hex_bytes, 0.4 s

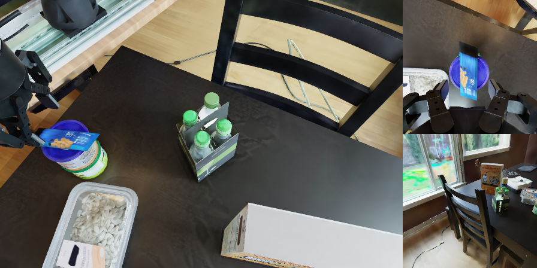R -254 372 203, 0 100 1, 10 -1 99, 60. Camera 576, 1 90 44, 100 -1 0

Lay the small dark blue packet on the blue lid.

8077FA80E8008008004B1
